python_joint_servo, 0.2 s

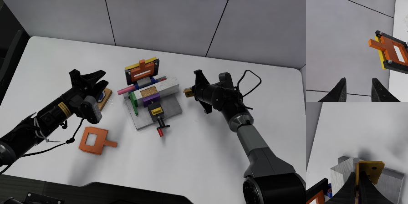R joints 18 115 -81 17 29 63, 476 -133 131, 49 30 -82, -70 -42 -57, 3. L joints -15 79 -40 37 -26 42, 389 150 278, 84 -48 -25, -36 -15 -92, 28. Camera 101 -46 870, 38 6 -92, 16 -99 0
right.servo_j([0.323, 1.999, -1.418, 0.297, 0.502, 1.092])
right.gripper.move(0.003)
left.servo_j([-0.255, 1.374, -0.700, 0.653, -0.457, 0.735])
left.gripper.move(0.028)

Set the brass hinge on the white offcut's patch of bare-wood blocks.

right.servo_j([0.346, 1.954, -1.463, 0.449, 0.652, 1.157])
right.gripper.move(0.000)
left.servo_j([-0.248, 1.417, -0.710, 0.763, -0.561, 0.845])
left.gripper.move(0.027)
